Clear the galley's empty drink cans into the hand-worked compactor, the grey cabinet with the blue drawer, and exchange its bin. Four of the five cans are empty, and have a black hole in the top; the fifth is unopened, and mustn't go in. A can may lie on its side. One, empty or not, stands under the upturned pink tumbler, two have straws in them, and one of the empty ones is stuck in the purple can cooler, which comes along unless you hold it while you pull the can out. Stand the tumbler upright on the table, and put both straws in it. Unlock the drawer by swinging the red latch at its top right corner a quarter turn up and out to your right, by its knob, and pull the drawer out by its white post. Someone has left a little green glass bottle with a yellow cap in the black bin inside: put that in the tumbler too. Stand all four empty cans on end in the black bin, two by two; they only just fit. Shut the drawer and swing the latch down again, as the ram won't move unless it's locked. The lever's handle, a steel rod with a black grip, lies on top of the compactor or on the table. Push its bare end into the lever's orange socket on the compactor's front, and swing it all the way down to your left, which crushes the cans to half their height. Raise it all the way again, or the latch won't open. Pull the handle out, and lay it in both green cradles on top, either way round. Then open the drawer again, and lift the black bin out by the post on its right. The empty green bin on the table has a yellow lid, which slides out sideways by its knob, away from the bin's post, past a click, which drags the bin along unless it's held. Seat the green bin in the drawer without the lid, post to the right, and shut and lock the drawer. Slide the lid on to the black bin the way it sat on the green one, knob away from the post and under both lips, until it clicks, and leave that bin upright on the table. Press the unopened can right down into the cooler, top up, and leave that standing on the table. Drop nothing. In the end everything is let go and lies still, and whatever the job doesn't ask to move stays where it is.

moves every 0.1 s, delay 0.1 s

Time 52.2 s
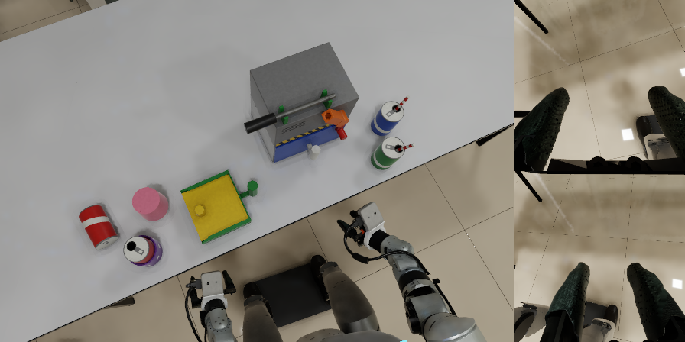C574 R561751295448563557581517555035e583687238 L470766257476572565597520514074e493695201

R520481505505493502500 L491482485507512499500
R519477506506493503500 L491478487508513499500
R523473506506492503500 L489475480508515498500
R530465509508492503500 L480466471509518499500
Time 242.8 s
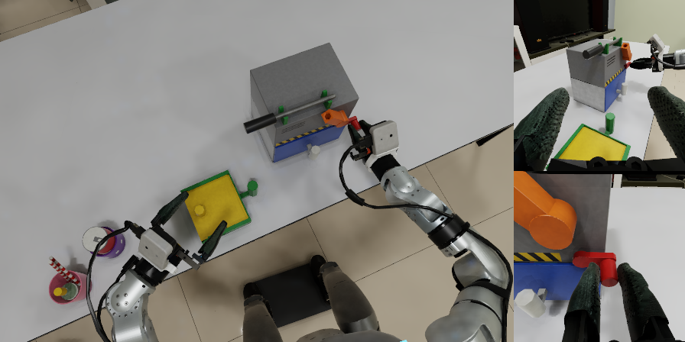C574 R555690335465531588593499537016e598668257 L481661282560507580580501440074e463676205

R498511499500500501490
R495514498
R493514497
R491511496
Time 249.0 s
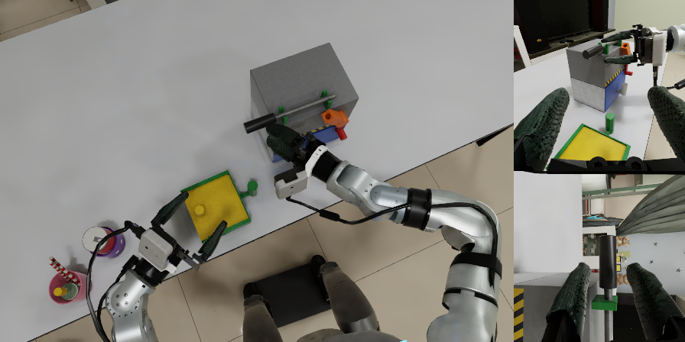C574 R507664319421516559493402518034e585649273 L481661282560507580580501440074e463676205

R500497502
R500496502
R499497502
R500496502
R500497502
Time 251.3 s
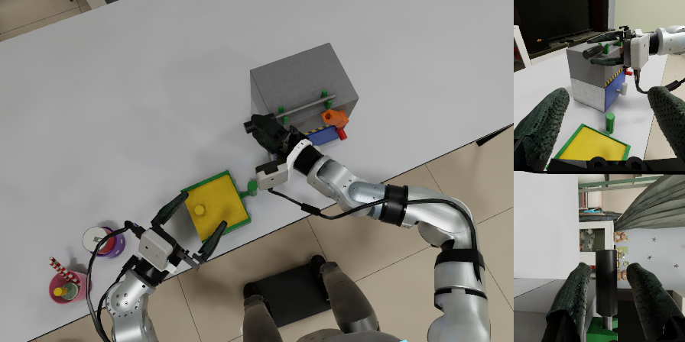C574 R501664323424515564495401516034e577651275 L481661282560507580580501440074e463676205

hold
hold
hold
hold
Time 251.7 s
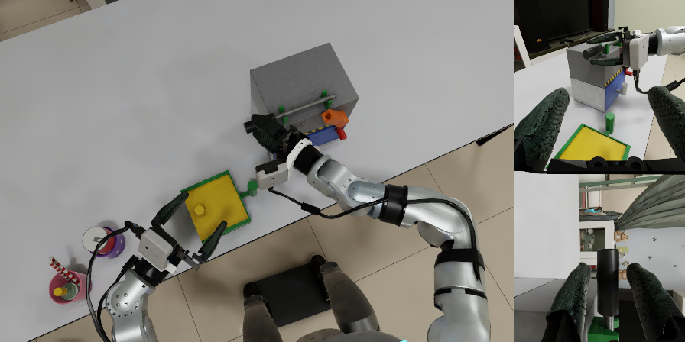C574 R501665324424515564494401516034e577651275 L481661282560507580580501440074e463676205

hold
hold
R500500500500500499466
R500500500500500499466
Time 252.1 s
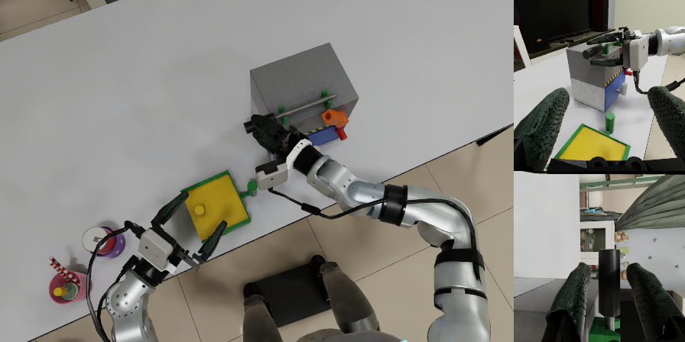C574 R500665323424515564494401516027e577651275 L481661282560507580580501440074e463676205

R500500500500500500480
R500500500500500500480
R500500500500500500480
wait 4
R501484500
R501468500
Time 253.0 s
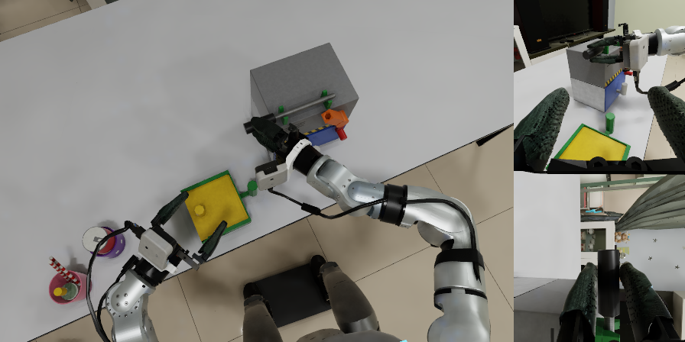C574 R500665323424516563493402516020e577651275 L481661282560507580580501440074e463676205

R501457498497500509490
R502456496495500517490
R504460494493499521490
R505462495493499523490
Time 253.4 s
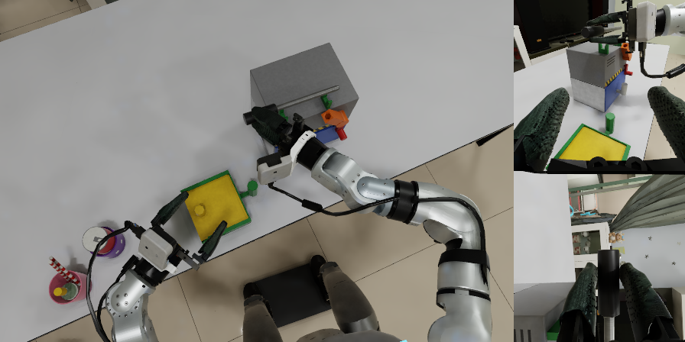C574 R501652323423510563503402520020e578648275 L481661282560507580580501440074e463676205

R505465495493499523490
R505466494493499523490
R505469493493499523490
R505472493493499523490
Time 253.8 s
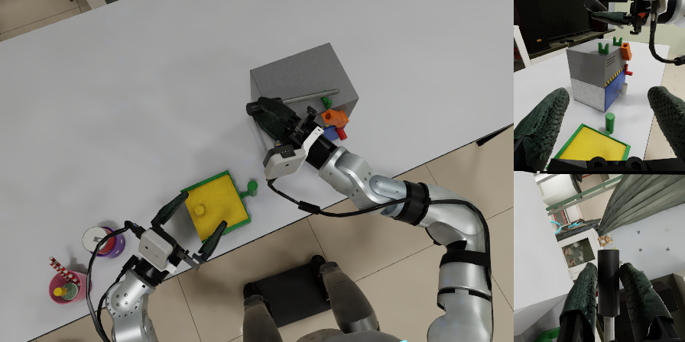C574 R502641321422495562528408528020e580650275 L481661282560507580580501440074e463676205

R505475494493499523490
R506477494493499523490
R507480494493498523490
R507481493493498523490
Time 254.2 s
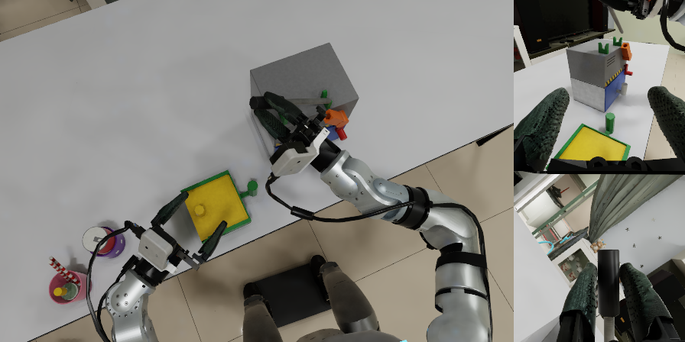C574 R504634320425481564551421536020e580654274 L481661282560507580580501440074e463676205

R508489496495499516490
R507497498498499509490
R507502500500499505490
R506503500500499504490
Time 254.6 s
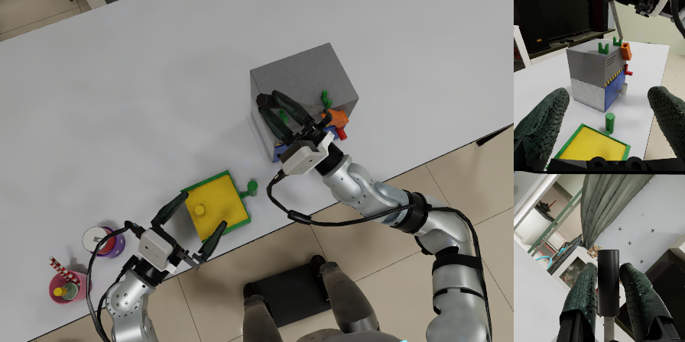C574 R506632319429472564562433540020e580658272 L481661282560507580580501440074e463676205

R507503501
R507503501500500502490
R506502500
R504500499
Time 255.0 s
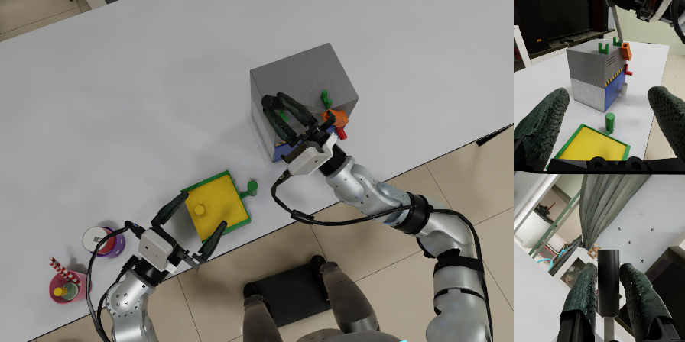C574 R508633319429471564564435541020e581660271 L481661282560507580580501440074e463676205

R502499499
R501498499
R501498498
R501499499
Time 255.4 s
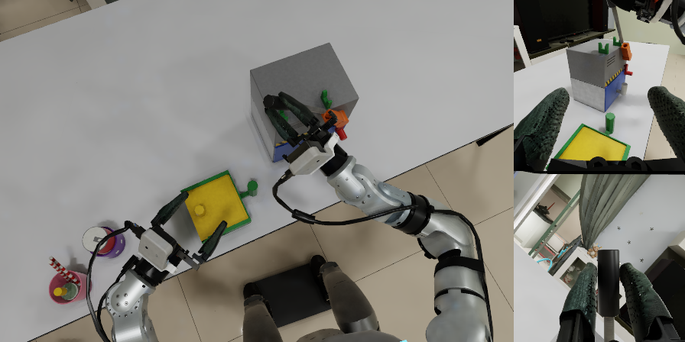C574 R509634319430471565564435541020e582660271 L481661282560507580580501440074e463676205

hold
hold
hold
hold
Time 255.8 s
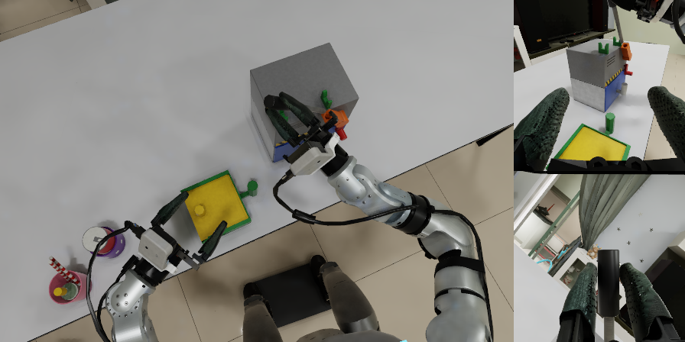C574 R509633319429470564565435541020e582660271 L481661282560507580580501440074e463676205

R502502500499501501490
R504504500
R506505501497502501490
R504504501
R503504501
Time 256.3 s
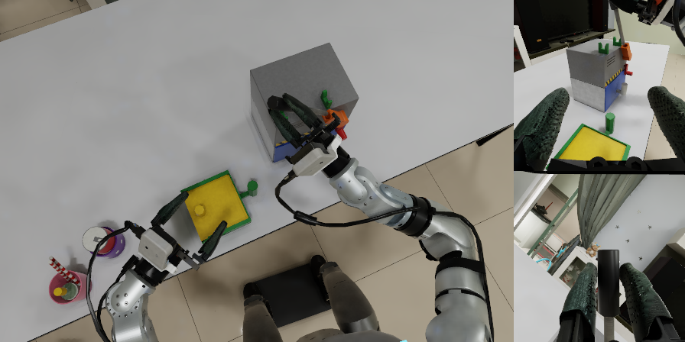C574 R510634319431470566566437540020e583661270 L481661282560507580580501440074e463676205

R504506502
R505507502
R504506502
R504506503
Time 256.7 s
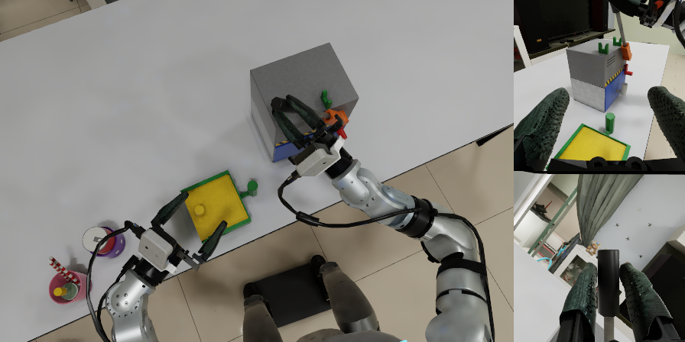C574 R512636320431471566566437541020e584662269 L481661282560507580580501440074e463676205

R504506503
R505507503
R504506502
R504506502
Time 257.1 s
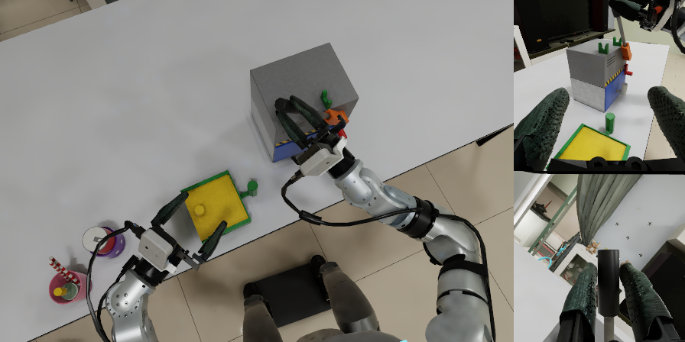C574 R514638320431471567566437541020e585663269 L481661282560507580580501440074e463676205

R504506502
R504507503
R503506502
R504506502
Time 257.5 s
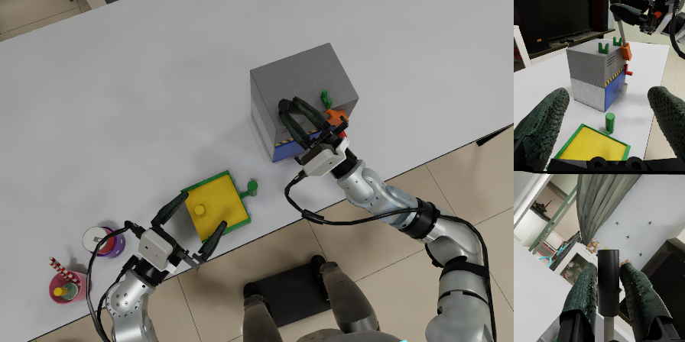C574 R515640321431470567567437541020e586664268 L481661282560507580580501440074e463676205

R504507503
R505507503
R504506502
R502504501
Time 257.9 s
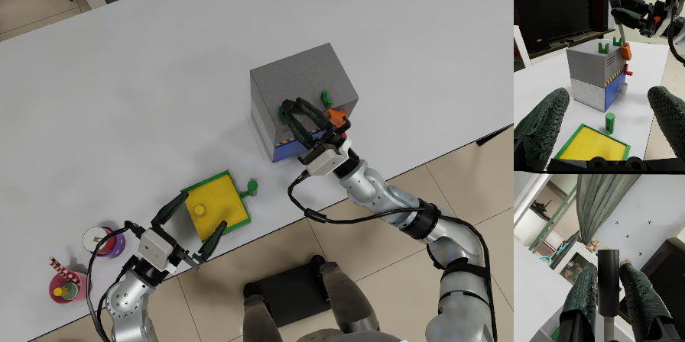C574 R517642322431471567567437541020e587664267 L481661282560507580580501440074e463676205

hold
hold
hold
R491510498502500492490
R482518495504501485490
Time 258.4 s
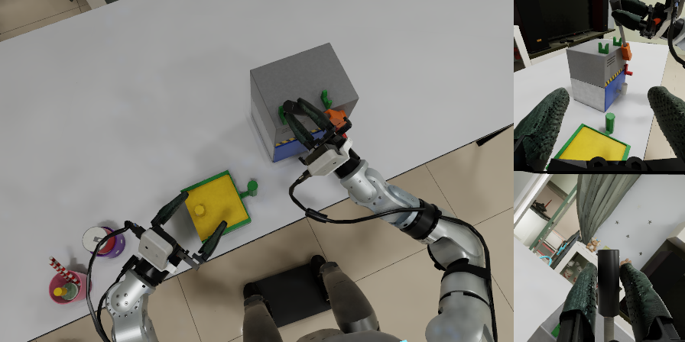C574 R517643322431471566566437541020e587665267 L481661282560507580580501440074e463676205

R477526493506501479490
R476530492507501478490
R478532491507500478490
R477536491507499477490
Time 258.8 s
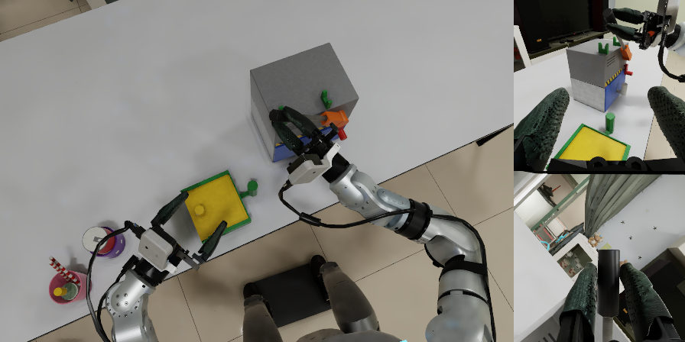C574 R511649320428479566553422532021e585663268 L481661282560507580580501440074e463676205

R478541491506498476490
R480543491505499476490
R483544492505499476490
R485546493505499475490
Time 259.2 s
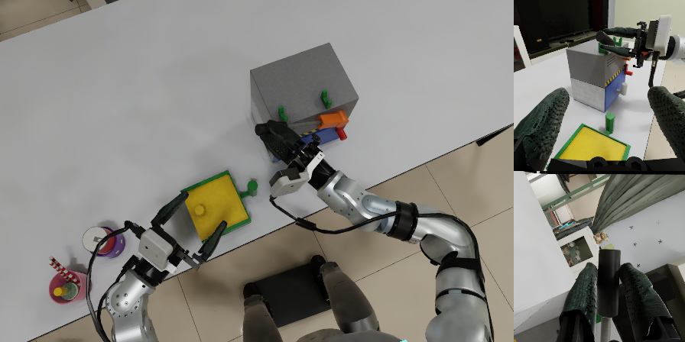C574 R505658318425489565533408522021e582663270 L481661282560507580580501440074e463676205

R488548494505499475490
R491548496505500475490
R494546497504500477490
R497542498503500479490
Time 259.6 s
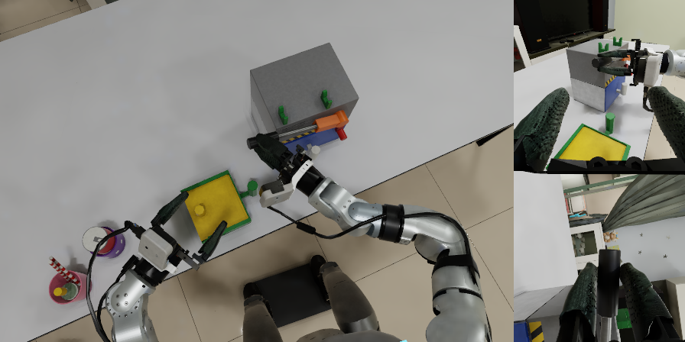C574 R502670317424502565509401513021e579663270 L481661282560507580580501440074e463676205

R499536498502500482490
R500528498500500487490
R501525499500501489490
R502524500500501489490
